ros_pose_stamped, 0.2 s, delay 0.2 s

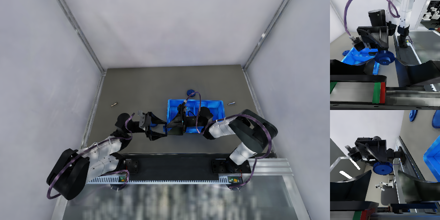R 163 26 173, -2 100 -2, -3 -2 -100, 84. L 160 51 184, 1 -100 0, -100 -1 1, 61. Camera -103 19 855, 48 4 -87, 0 -100 -4
right_pose: {position: {x: 0.1633, y: 0.0257, z: 0.1734}, orientation: {x: -0.714, y: 0.002, z: 0.018, w: 0.700}}
right_gripper: {position: 0.0844}
left_pose: {position: {x: 0.1595, y: 0.0513, z: 0.1840}, orientation: {x: 0.504, y: -0.494, z: 0.503, w: 0.498}}
left_gripper: {position: 0.0611}

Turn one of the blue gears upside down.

right_pose: {position: {x: 0.1681, y: 0.0326, z: 0.1786}, orientation: {x: -0.709, y: 0.006, z: 0.005, w: 0.705}}
left_gripper: {position: 0.0205}
